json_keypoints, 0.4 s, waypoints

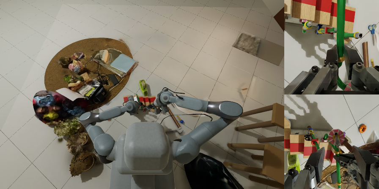R 336 -44 449, 2 41 -91, -43 83 36, 45. L 398 20 372, 37 -25 -89, 30 -88 37, 10. Camera 27 25 1453, 41 -1 -91, 0 -100 2
{"right": {"points": [333.1, -93.0, 559.1, 349.6, -71.3, 437.8, 321.6, -17.3, 461.2]}, "left": {"points": [353.3, 50.2, 479.2, 402.7, 7.2, 377.5, 393.7, 33.6, 366.4]}}

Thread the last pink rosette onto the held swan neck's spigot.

{"right": {"points": [332.8, -94.1, 559.1, 347.0, -68.5, 439.4, 322.7, -22.6, 459.3]}, "left": {"points": [345.8, 57.2, 485.5, 396.8, 13.2, 385.7, 393.2, 31.3, 377.9]}}
